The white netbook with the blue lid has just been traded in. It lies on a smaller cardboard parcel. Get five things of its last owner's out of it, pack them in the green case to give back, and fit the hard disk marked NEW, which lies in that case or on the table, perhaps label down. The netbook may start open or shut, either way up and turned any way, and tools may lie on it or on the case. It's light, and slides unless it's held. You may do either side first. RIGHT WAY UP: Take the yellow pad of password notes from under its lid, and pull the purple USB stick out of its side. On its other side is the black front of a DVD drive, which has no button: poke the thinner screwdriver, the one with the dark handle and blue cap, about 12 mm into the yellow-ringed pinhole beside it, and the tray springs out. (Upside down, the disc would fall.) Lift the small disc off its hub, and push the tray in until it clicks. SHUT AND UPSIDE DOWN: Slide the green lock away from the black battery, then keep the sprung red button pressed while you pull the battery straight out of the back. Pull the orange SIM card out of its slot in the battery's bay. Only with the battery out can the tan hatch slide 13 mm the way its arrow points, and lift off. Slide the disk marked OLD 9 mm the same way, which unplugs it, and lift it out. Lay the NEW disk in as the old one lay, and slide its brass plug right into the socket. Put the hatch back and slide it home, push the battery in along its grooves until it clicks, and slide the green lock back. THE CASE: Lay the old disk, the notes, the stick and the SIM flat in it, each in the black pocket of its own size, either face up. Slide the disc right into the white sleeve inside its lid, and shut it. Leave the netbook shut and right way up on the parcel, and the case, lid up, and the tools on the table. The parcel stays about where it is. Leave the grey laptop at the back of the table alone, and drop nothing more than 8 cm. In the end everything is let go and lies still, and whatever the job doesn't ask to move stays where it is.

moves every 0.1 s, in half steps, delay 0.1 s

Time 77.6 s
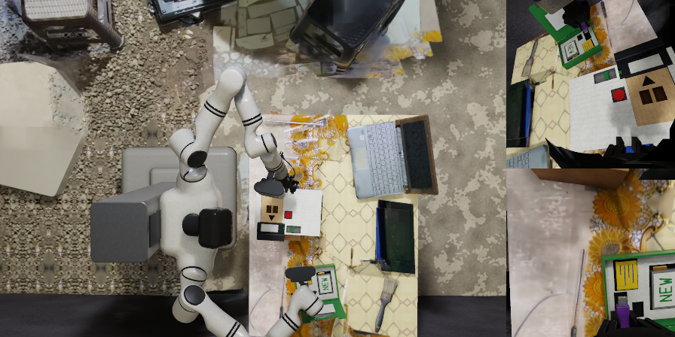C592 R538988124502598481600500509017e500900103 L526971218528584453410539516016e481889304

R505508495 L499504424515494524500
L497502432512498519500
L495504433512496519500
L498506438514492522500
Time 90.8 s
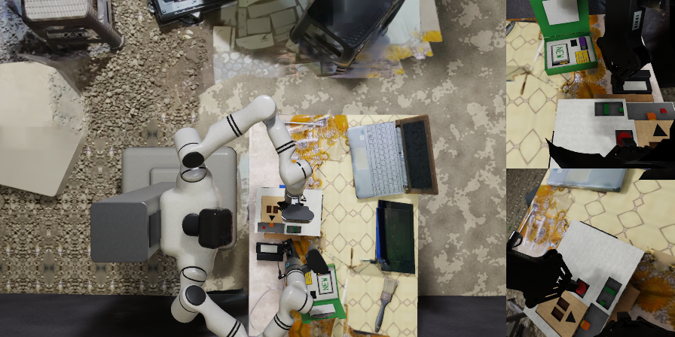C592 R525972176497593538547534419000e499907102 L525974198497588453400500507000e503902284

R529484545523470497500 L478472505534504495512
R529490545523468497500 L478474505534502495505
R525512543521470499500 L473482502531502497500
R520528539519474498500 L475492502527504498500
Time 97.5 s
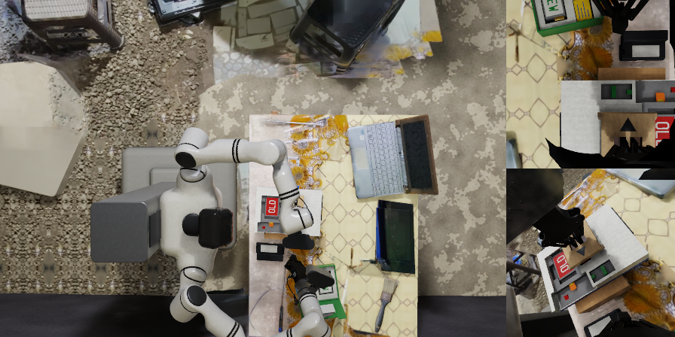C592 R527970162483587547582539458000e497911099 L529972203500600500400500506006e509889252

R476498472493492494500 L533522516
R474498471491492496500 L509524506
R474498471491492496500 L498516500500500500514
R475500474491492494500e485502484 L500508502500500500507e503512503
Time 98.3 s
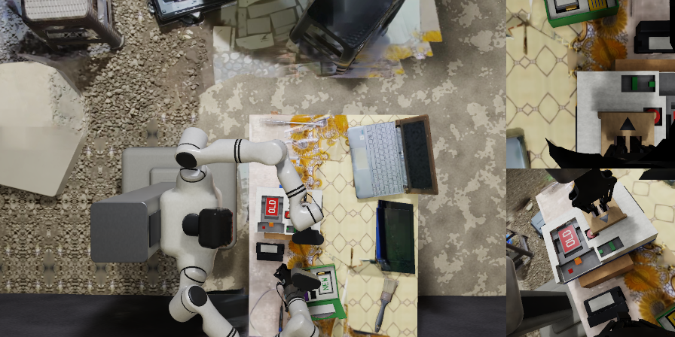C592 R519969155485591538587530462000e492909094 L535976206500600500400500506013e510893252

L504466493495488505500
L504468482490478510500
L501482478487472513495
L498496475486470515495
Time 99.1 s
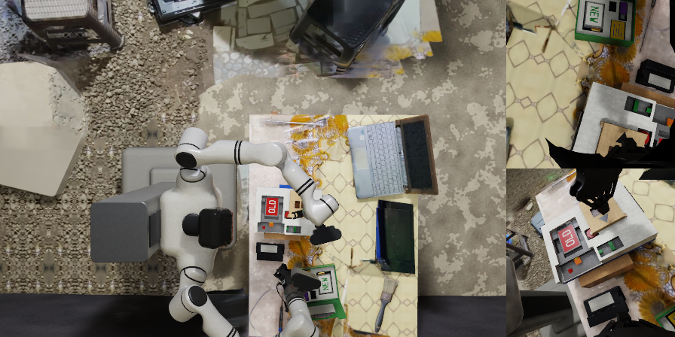C592 R519970155484592536587530462001e493909095 L535970198487598483404483476001e510894250

R482498570487478487512 L500504484491480510500
R484498568485478486512 L500504484490480510500
R482498570484478488510 L500502482489478512500
R480498569486478489506 L501502486491478510500
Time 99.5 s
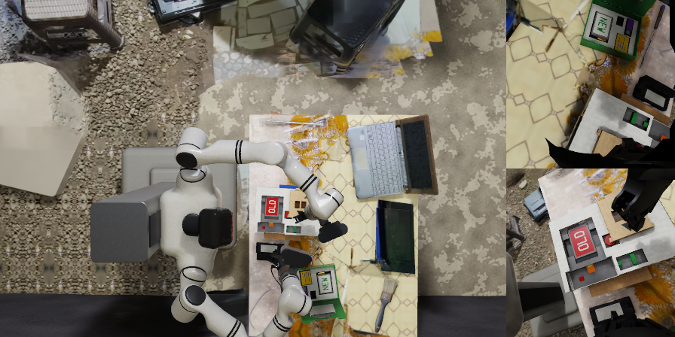C592 R516970165487596526593521469017e500907103 L535970194483595474410475466000e511896251

R482502562484480488500 L500504484490480510500
R484502554486482489500 L501504486490482508500
R485502546488484489500 L504504491492484506500
R490502535490486491500 L502502492494488507500
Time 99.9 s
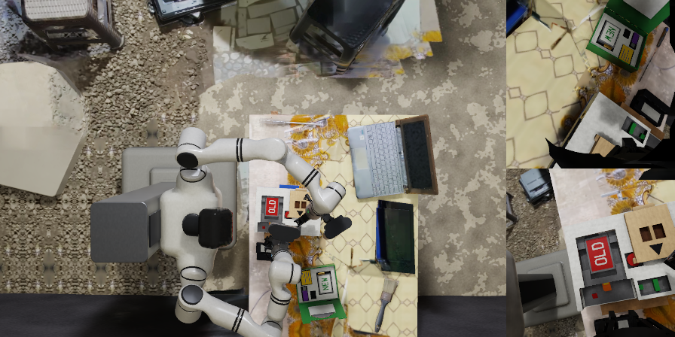C592 R512970178492599514597511479022e507903117 L535970191481592465418466454000e511899253

R493500521495490495500 L501502496497494503500
R494504515495492497500 L499506494497492503500
R496508516491492494500 L500508492495490505500
R496508518491490494500 L501508494495490505500
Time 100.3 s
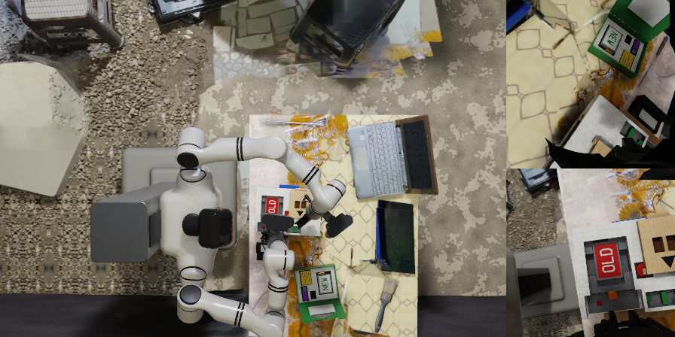C592 R511971183495600507599506486022e510902126 L535971189480590460423461450000e511900255

R494506515493490494500 L501508494495492505500
R495506511495492495500 L499506494495492505500
R495506511495492495500 L501508494497492503500
R497508514493492496500 L501506494497492503500
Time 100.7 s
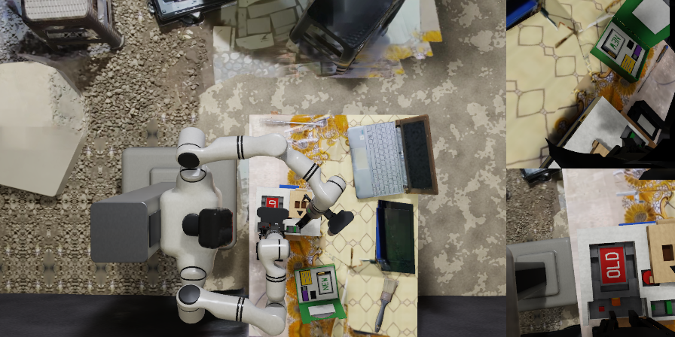C592 R510973185499600503600502492022e511901132 L536972188480588456427457446000e511902257

R498504510495496497500 L500504498
R499500504 L498504500
hold
hold
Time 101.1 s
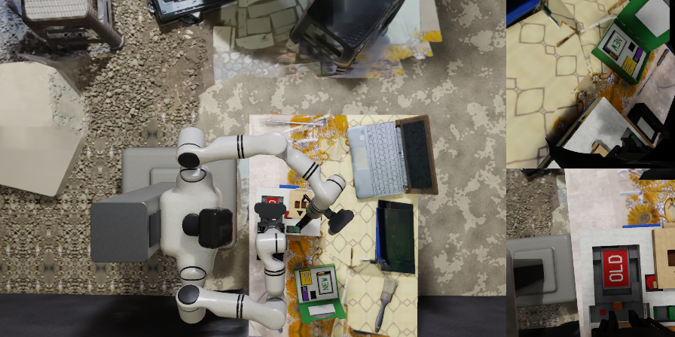C592 R509974187500600500600500494022e511901136 L536973187480587455430455445000e511903257

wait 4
R500524500 L497512495500500500504
R500548500 L494524488
R498536502 L494520492
R498522502 L497512497
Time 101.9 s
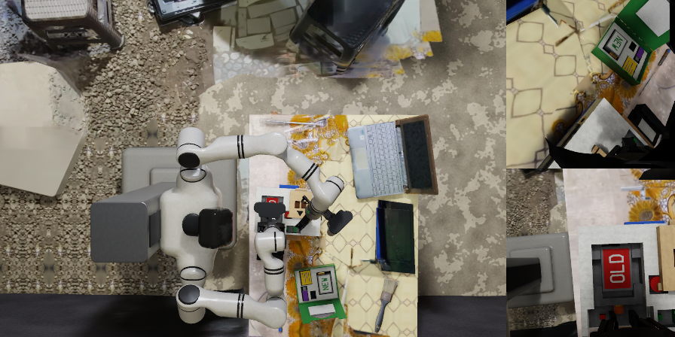C592 R510978186501600499600499494022e511903136 L535975186480587454430455445000e511904257

R499522504 L500510500
R498518502500498502494 L502510502
R498506502502498502494 L501508504
R498502502502500502489 L503508505
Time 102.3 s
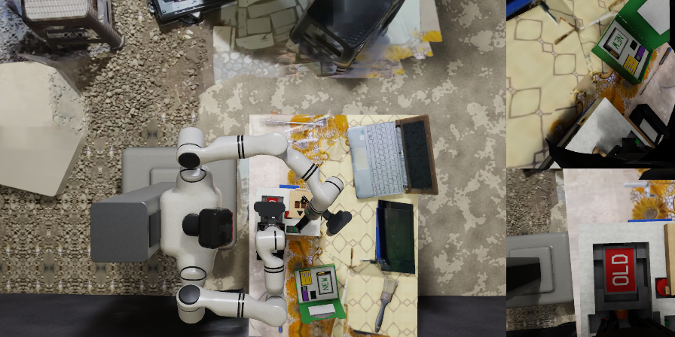C592 R510982187501600499600499495020e511905135 L535977185480587454430455445000e511905257

R498500502502502500490 L503512507
R499500494500500500492 L503512507
R499500487500500500493 L503510505
R499500485502500502495 L503502507
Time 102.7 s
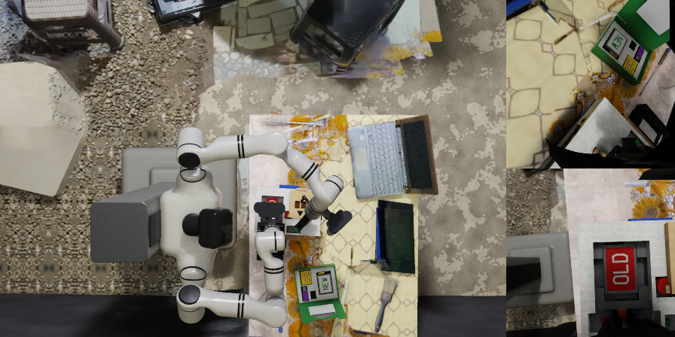C592 R510982186501600500600499495013e511905135 L535977185480586454430454446000e511906258

R498500489502502502495 L504496509
R499500494500502500504 L504490509
R499500496 L505486507
R499500496 L505484505
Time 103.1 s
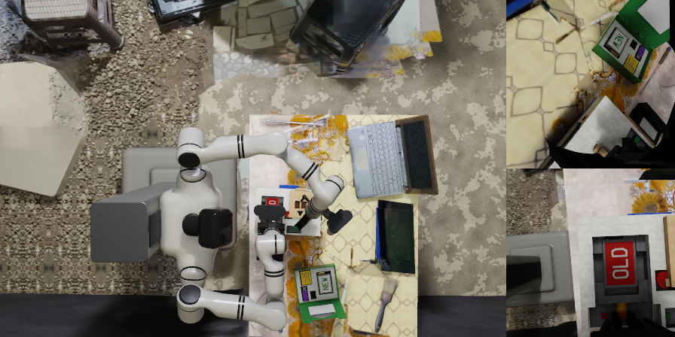C592 R509982184500600500600500495013e511905133 L535976186480587455430455445000e511905258

R499500494 L505482505
R499502494 L503484505
L503490503
L502496500
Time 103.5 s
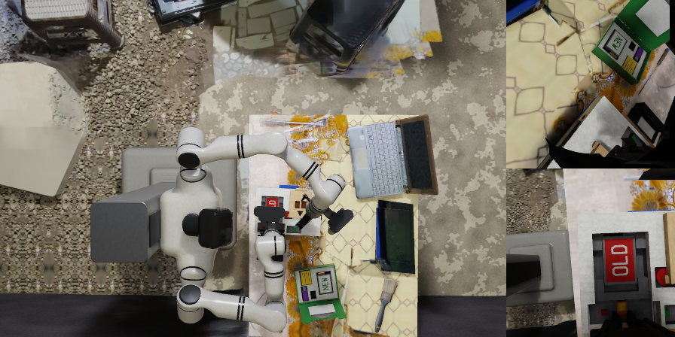C592 R509982183501600499600499495013e511905132 L535973187480587455430455445000e511903258

hold
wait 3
R500494500
R500490498500498500500
R500486498
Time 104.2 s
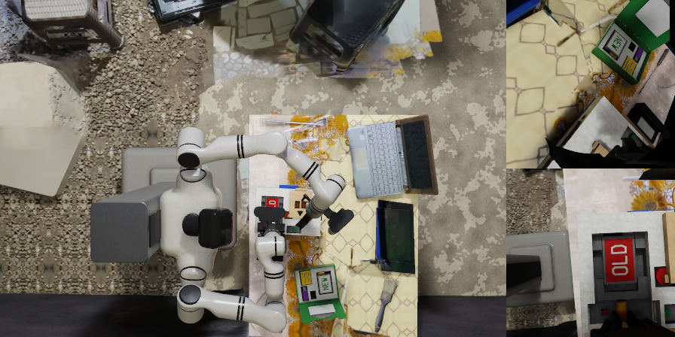C592 R509982183500600500600500495013e511905131 L536973187480587455430455445000e511903258

R500482500
R500470500
R500458500
R517462477498498500500
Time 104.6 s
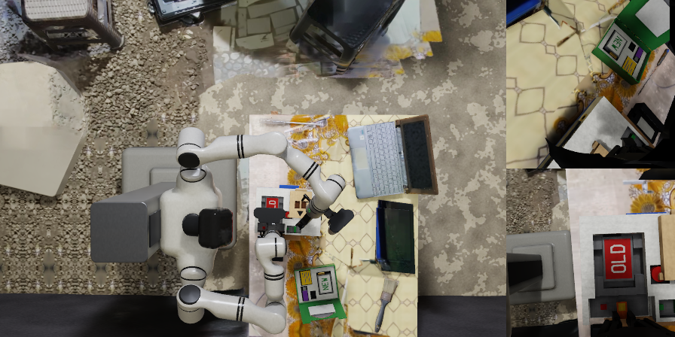C592 R509977182500600500600500495013e511903131 L536973187480587455430455445000e511903258

R532472452494496501500
R532484450494500501500
R530498451494498501500
R533512444492496500500
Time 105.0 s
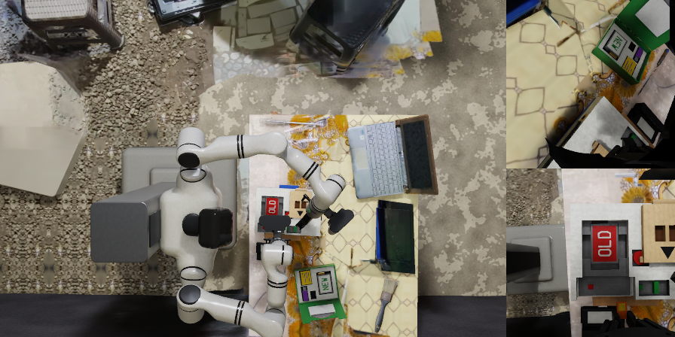C592 R515972175500600497600500499013e510900127 L536973187480587455430455445000e511903258

R539518435492498500500
R537520437492498500500
R537520437492498500500
R537522437492498500500
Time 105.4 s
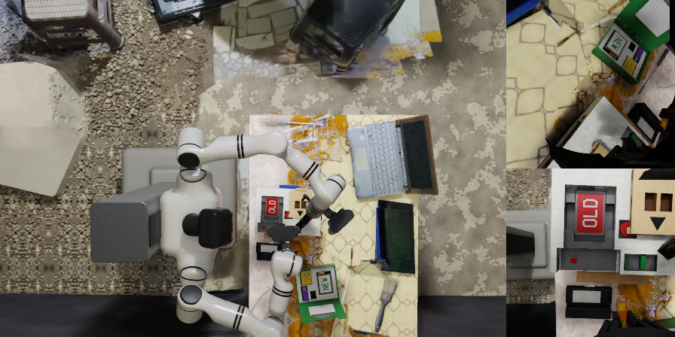C592 R522975163501600491600500503013e508901121 L536973187480587455430455445000e511903258

R539522437492498498500
R537522439492498498500
R536522441492498500500
R537522439492498500500
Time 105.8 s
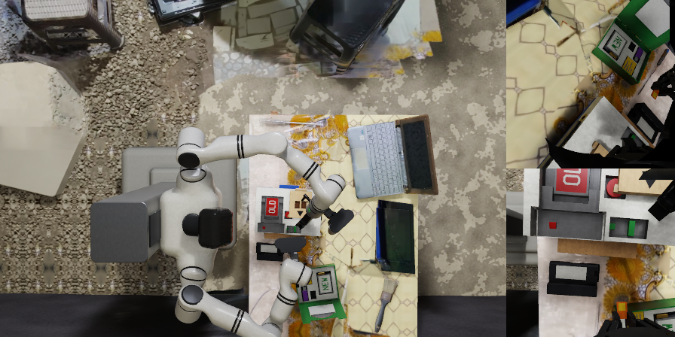C592 R530980150502599485600499506013e507903115 L536973187480587455430455445000e511903258

R538522441494498499500
R537522439494498499500
R537522439492498500500
R537524439492498500500
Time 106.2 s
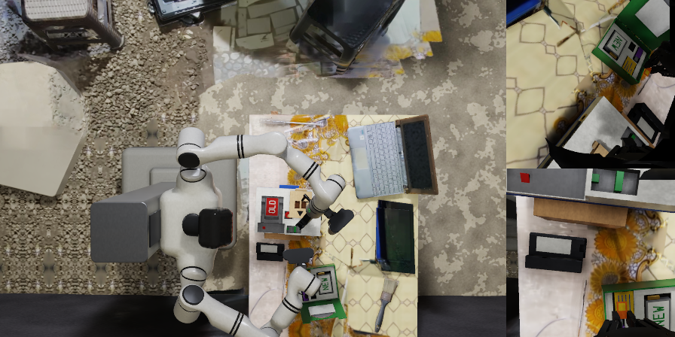C592 R537984140503598482600499509013e505904112 L536973187480587455430455445000e511903258

R535522446494496501500
R520514466
R516512473496500499500
R516512473
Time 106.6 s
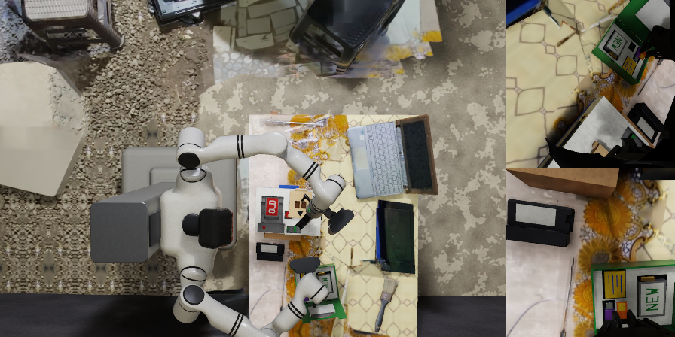C592 R544987129503597477599500512013e505906111 L536973187480587455430455445000e511903258

R516512473496498499500
R513510478
R510508482498500502500
R507506485
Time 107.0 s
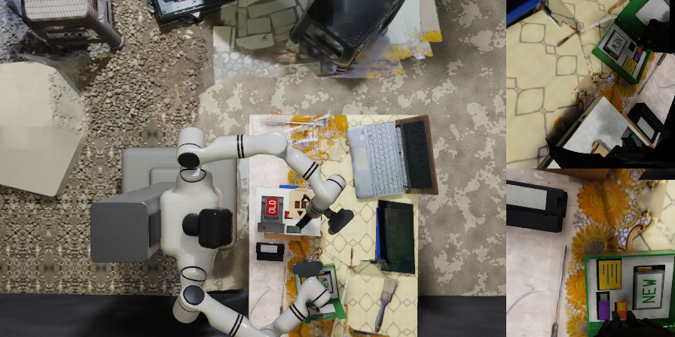C592 R547989124504597475599500513013e504907110 L536973187480587455430455445000e511903258

R509506490498498500500
R510506492
R507506489
R505506487498500500500
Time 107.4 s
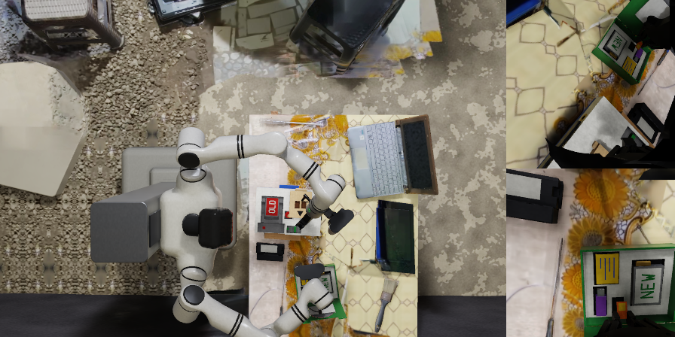C592 R548990122504596474599500514013e504907110 L536973187480587455430455445000e511903258

R504504493
hold
hold
hold
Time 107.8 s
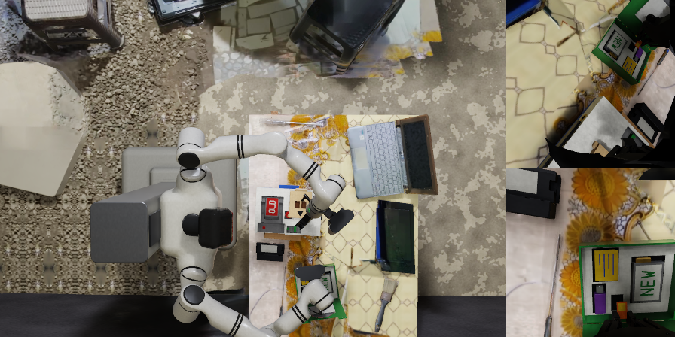C592 R549991120504596473599500514013e504907110 L536973187480587455430455445000e511903258

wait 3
R501518494500500500490
R503536488
R499534487
R497522493
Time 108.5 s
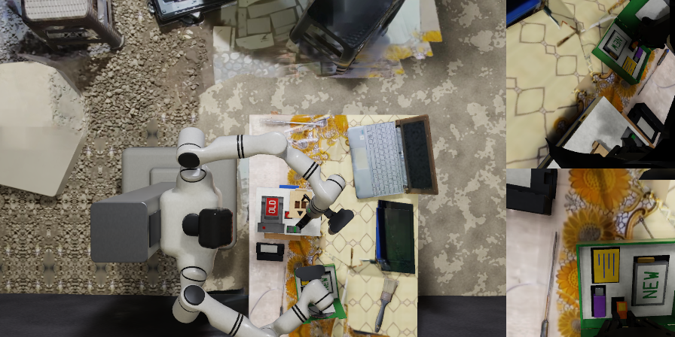C592 R550995119504596473599499514013e504909110 L536973187480587455430455445000e511903258

R498510498500500502514
R497506497500500502508
R498502500500500500506
hold
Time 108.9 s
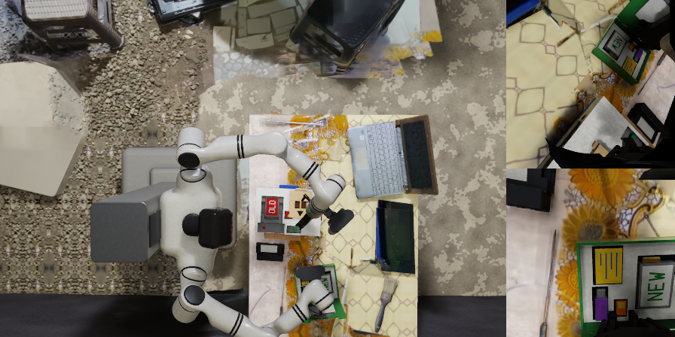C592 R549997118504596473599500514022e504911110 L536973187480587455430455445000e511903258

hold
hold
R499476506
R497454512
R480442541502502498500
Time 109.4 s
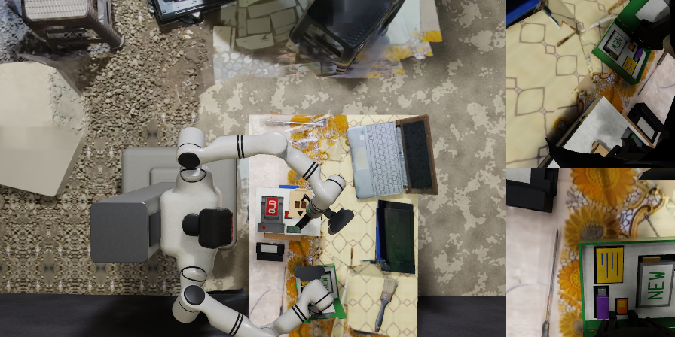C592 R549994119503596473599500514021e504909110 L536973187480587455430455445000e511903258

R459444562506504499500
R452458567508502502510
R457470556506504501510
R457478554506502501507
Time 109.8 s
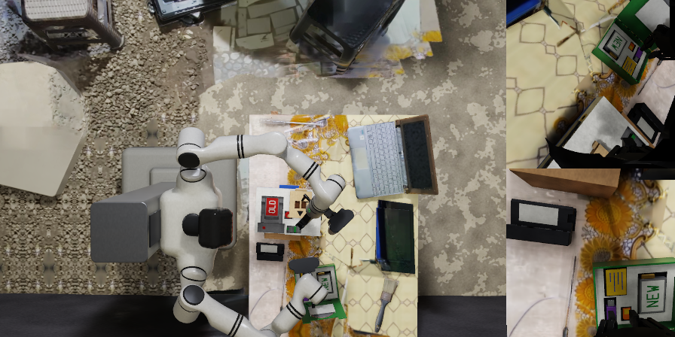C592 R541985130503597477599500510027e504905110 L536973187480587455430455445000e511903258

R457476554506502499509
R457476554506502499508
R457478554506502501506e507500514
R457478556506502501509e508500518
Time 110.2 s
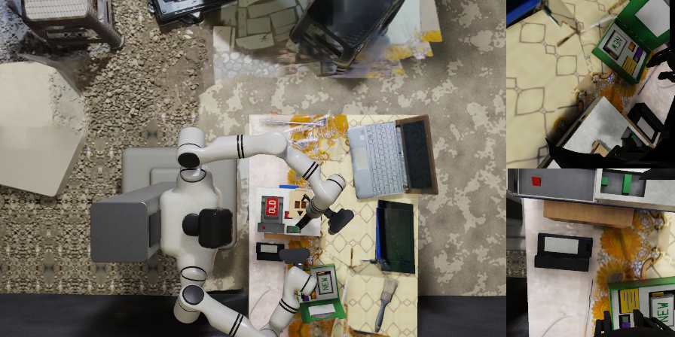C592 R533981140502598480600499508037e505903111 L536973187480587455430455445000e511903258

R454478557506502501508
R454478557506502501505
R457478556506502501505
R457478556506502499505
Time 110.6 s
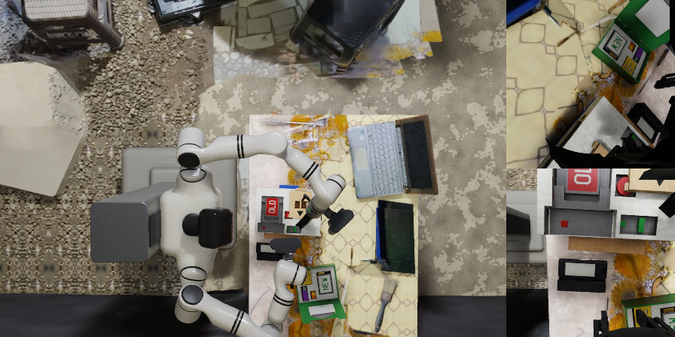C592 R523977152501599485600499503046e507902116 L536973187480587455430455445000e511903258

R457480556506502499500
R461484561506500501500
R466486566506500501500e511478541
R468486569506502501500e508476545
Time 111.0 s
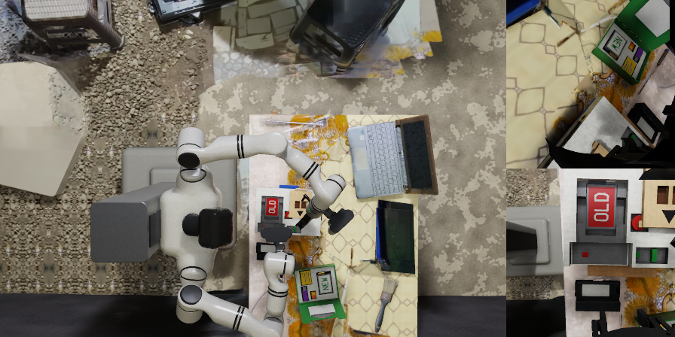C592 R515973164501599490600499500050e509901122 L536973187480587455430455445000e511903258

R478490571506502499500
R485496573506502499500
R487498573506502501500
R491500574
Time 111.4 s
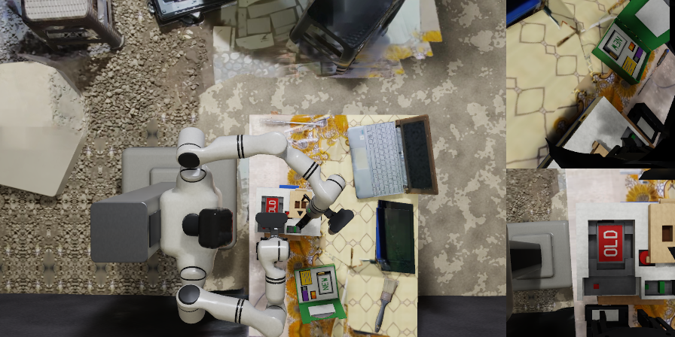C592 R511972178500600494600500497050e510898132 L536973187480587455430455445000e511903258

R495504575504500499500
R496504571504500499500
R498502545
R498502536502500500506
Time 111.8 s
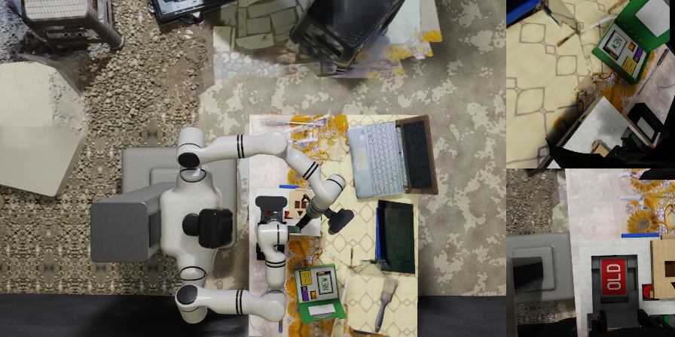C592 R511972192500600497600500496050e511898143 L536973187480587455430455445000e511903258

R500504535502502500506
R498502534502500500505
R498502528502500498500
R499502524
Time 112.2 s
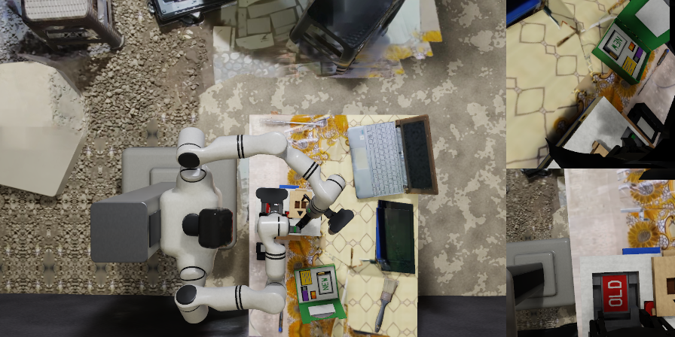C592 R511973197500600498600500495055e510898148 L536973187480587455430455445000e511903258

R500502518
R500500516
R498500516502500500500
R498500516
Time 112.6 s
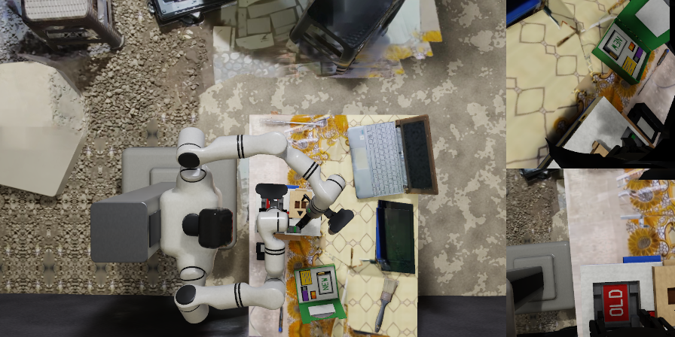C592 R511973201500600499600500495056e510898151 L536973187480587455430455445000e511903258

R499500514
R500500510
R499500506
hold
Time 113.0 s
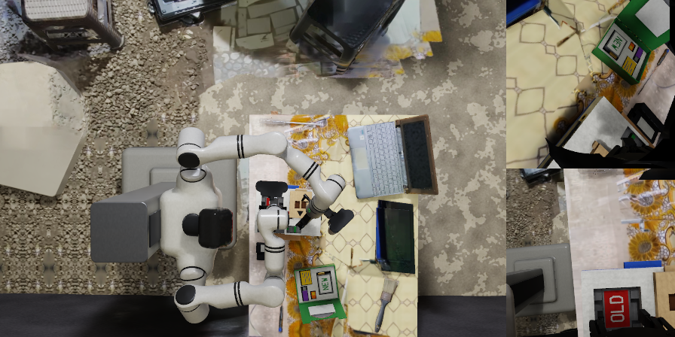C592 R511973204500600500600500494056e510898152 L536973187480587455430455445000e511903257

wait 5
R500520500 L497512493500500500490
R500542500 L495524487
R499544496 L494524490
R498536498 L497516495
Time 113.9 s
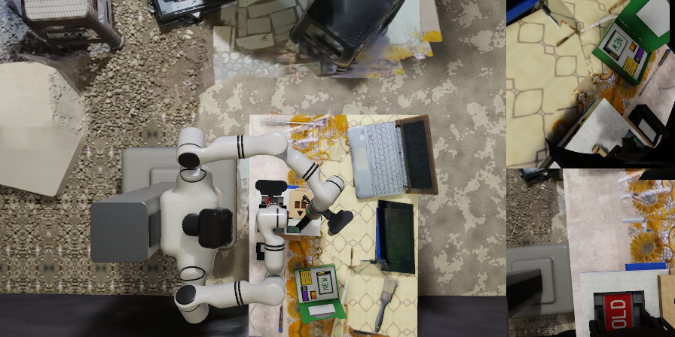C592 R511978204501600500600499495056e510900152 L535975186480587454430455445000e511904257

R498518500500500500478 L500512500
R497508497500500500478 L500512502
R498502498500500500485 L501510504
R500500498500500502487 L501510504
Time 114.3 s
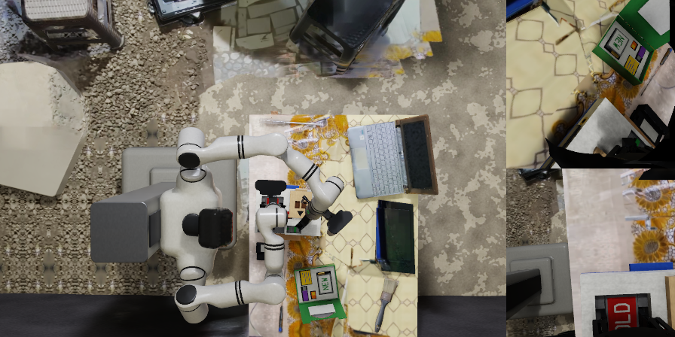C592 R511981204501600500600499495047e510903152 L535977186480587454430455445000e511905257

R500500492500500502487 L501510504
R499502485500500500487 L501510504
R500502484 L501502506
R499502485 L502496509
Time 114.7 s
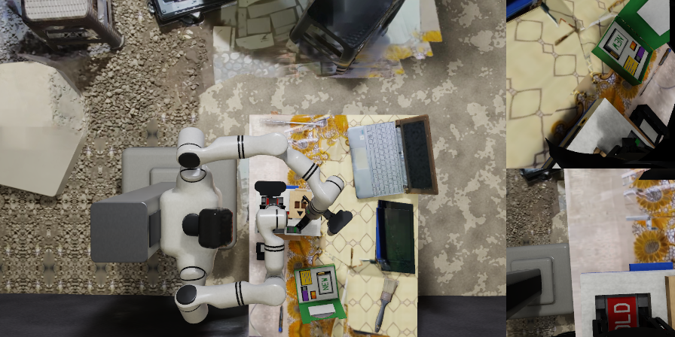C592 R510981204501600501600500496048e510903151 L535977185480586454430454446000e511905257

R501502486 L502490511
R501502486 L503486505
R501500488 L503484503
R501500488 L502484502
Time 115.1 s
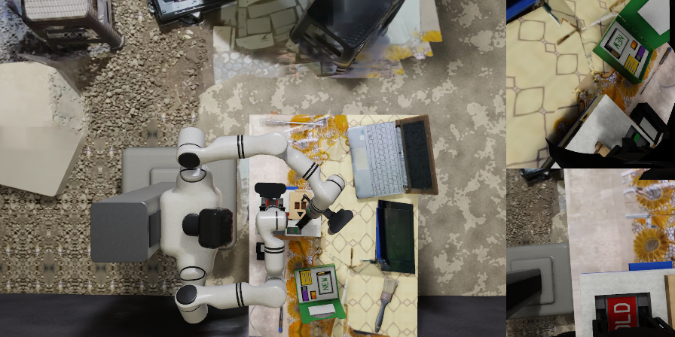C592 R510981202501600501600500496048e511903150 L535975187480587455430455445000e511904257

R501502488 L502486502
R500502492 L502492500
R499502494
R499502494
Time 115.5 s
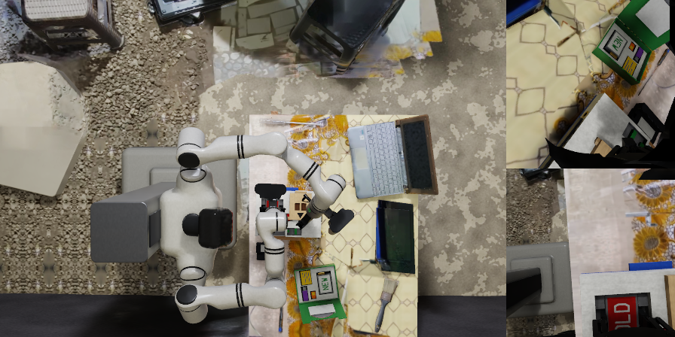C592 R510981202501600501600499496048e511903149 L536973187480587455430455445000e511903257

R499502494
R499502494
R499502494
R499502494
R499500494
R499500494
R499500496
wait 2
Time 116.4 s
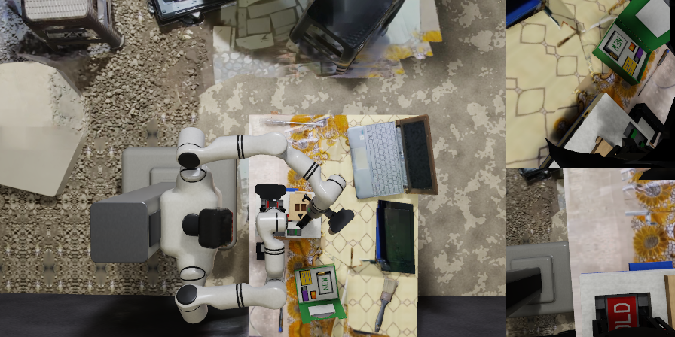C592 R510981201500600501600500495048e511903149 L536973187480587455430455445000e511903257

L498506491
L497512485
L497516479
L497516479
L497516487
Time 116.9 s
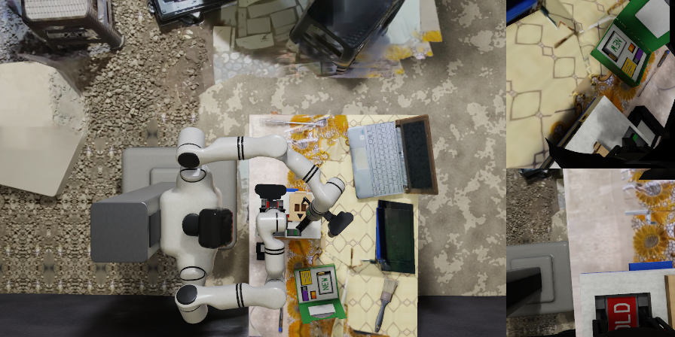C592 R510981201500600500600500495048e511903149 L535975184480587454430455445000e511904255

L498514498
R501500494 L503516505
R500500490 L502516509
R500500490 L502516509
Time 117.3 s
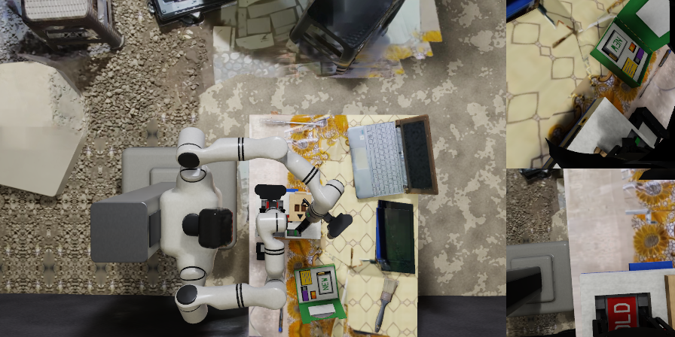C592 R510981200500600500600500496048e511903148 L535977183480587454429455445000e512905254

R501500488 L502514511
R502502484 L503514513
R501502488 L503514513
R501500494 L503514515
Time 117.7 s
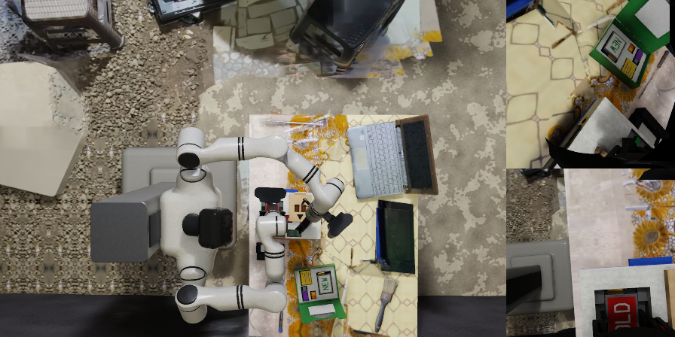C592 R510981198500600500600500496048e511903146 L535977183480586453430454446000e512906255

L502514517
L502514517
L502514517
L502514517
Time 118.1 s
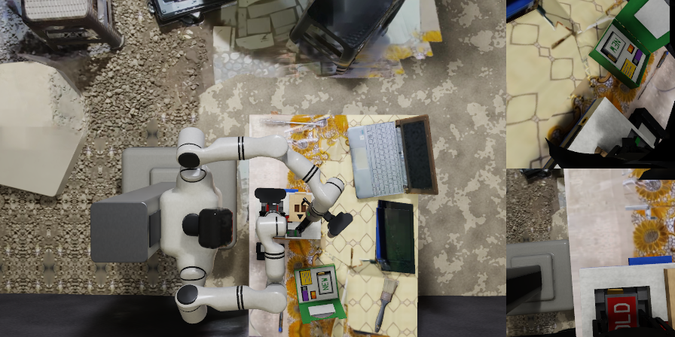C592 R510981198500600501600500496048e511903146 L535977183480586452429454446000e512906255

L502514517
L503514515
L503514515
L502514517
L502514517
L503514515
L503514515
L503514515
L503514515
L503514515
R500500498500498500490 L500508502
R500498500498494500490 L498500489
R500494502 L500484498
R500490508 L504470511
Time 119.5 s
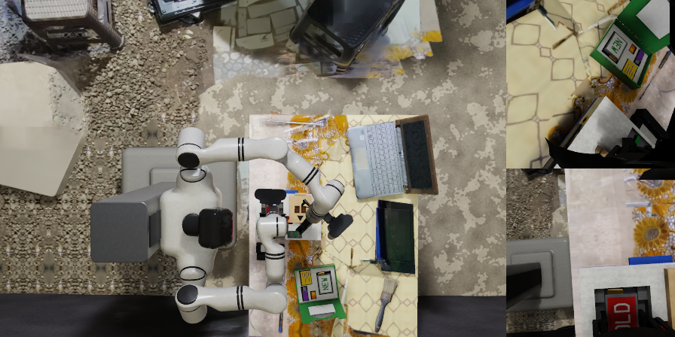C592 R510981196500600499600500497047e511903146 L535976182480587454430455445000e512905254

R497484512 L508478512
R499480514 L505492505
R499466514
R498456516
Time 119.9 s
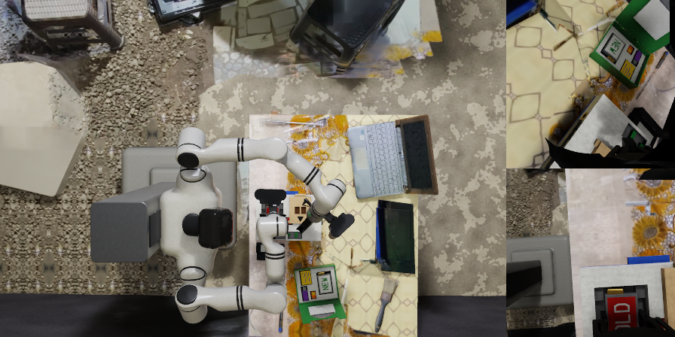C592 R510979196500600498600500497047e511902146 L536973184480587455430455445000e511903254

R497460487
R495470458
R498480456
R498488456
